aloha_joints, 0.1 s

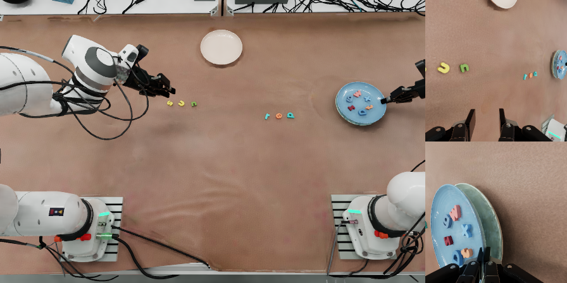R joints -29 28 -4 -118 39 114 -61, 455 -673 52, -1 67 -74, -2 -74 -67, 5. L joints 1 0 -23 -140 -67 135 30, 434 214 193, 0 -69 -72, 0 -72 69, 35. Camera -36 52 1027, 32 1 -95, -1 -100 -1
[0.011, 0.006, -0.395, -2.441, -1.164, 2.360, 0.516, 0.39, -0.513, 0.497, -0.078, -2.062, 0.687, 1.990, -1.059, 0.06]

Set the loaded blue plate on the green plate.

[0.011, 0.006, -0.395, -2.441, -1.164, 2.360, 0.516, 0.40, -0.519, 0.529, -0.072, -2.049, 0.706, 2.013, -1.087, 0.00]
